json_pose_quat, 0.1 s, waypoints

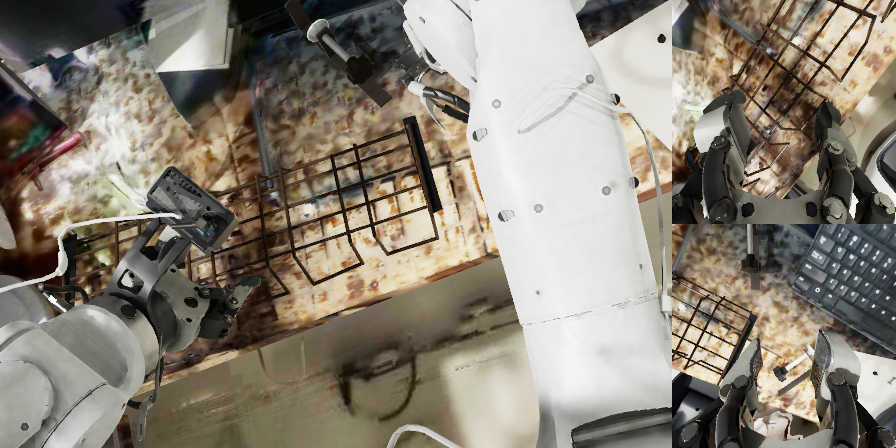R 567 -193 149, 54 24 -81, 46 -89 5, 45. L 452 59 90, 60 -33 -73, -73 -60 -33, 57. Camera 80 -238 853, 43 21 -88, -19 -93 -31
{"right": {"position": [0.567, -0.193, 0.149], "rotation": [0.051, -0.923, -0.231, -0.304], "gripper": 0.045}, "left": {"position": [0.452, 0.059, 0.090], "rotation": [0.001, 0.813, -0.449, 0.371], "gripper": 0.057}}

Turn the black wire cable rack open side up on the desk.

{"right": {"position": [0.547, -0.232, 0.167], "rotation": [0.050, -0.924, -0.228, -0.304], "gripper": 0.046}, "left": {"position": [0.478, 0.059, 0.100], "rotation": [-0.012, 0.787, -0.574, 0.228], "gripper": 0.048}}
